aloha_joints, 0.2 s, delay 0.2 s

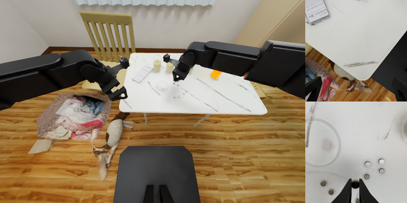R joints -68 32 86 -86 -72 5 70, 591 -103 67, 10 18 -98, 86 -50 0, 10. L joints 63 -55 -80 118 71 7 -67, 484 171 121, 19 -28 -94, -82 -57 0, 99. Torso joints 120. Base. Camera 218 24 468, 50 0 -87, 0 -100 0
[1.095, -0.953, -1.388, 2.062, 1.238, 0.126, -1.170, 0.99, -1.191, 0.557, 1.500, -1.499, -1.249, 0.089, 1.215, 0.10, 0.120, 0.000, 0.000, 0.000]

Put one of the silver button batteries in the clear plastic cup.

[1.095, -0.953, -1.388, 2.062, 1.238, 0.126, -1.170, 0.99, -1.191, 0.482, 1.500, -1.544, -1.248, 0.004, 1.245, 0.04, 0.120, 0.000, 0.000, 0.000]
